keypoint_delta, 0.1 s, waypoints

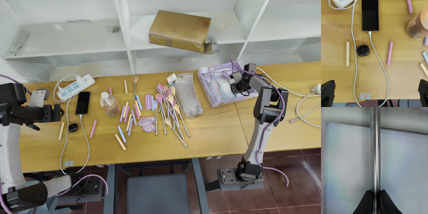R 446 951 626, -8 93 36, 97 -2 24, 8. L -479 661 327, -3 89 46, 100 0 6, 90. Camera 974, -2 88 47, 100 2 0

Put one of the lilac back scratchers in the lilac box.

R498495504497494511480495508
